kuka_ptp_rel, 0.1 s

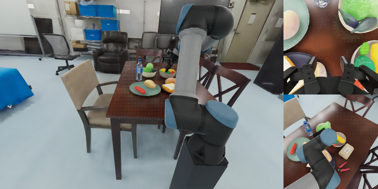R joints -193 -54 78 -116 -67 -92, 750 59 135, 12 36 -92, 98 -19 6, 50. Camera -387 317 502, 87 -3 -49, -1 -100 5

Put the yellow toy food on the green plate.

PTP_REL {A1 -0.48, A2 3.09, A3 -6.19, A4 3.29, A5 -0.69, A6 -1.60}
GRIP(50.2)
